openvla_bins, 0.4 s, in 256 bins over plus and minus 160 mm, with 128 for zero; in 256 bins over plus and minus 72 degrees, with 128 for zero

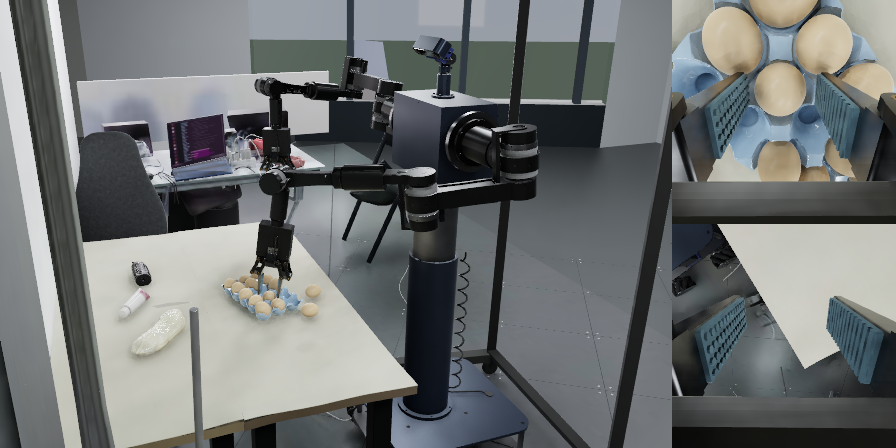R -211 -145 2328, 0 94 35, -99 -6 16, 56. L -191 191 1829, -14 92 36, -98 -18 7, 46. Camera 867, 0 -94 -34

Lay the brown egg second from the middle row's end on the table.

128 128 128 128 128 128 176 129 129 129 127 128 128 119
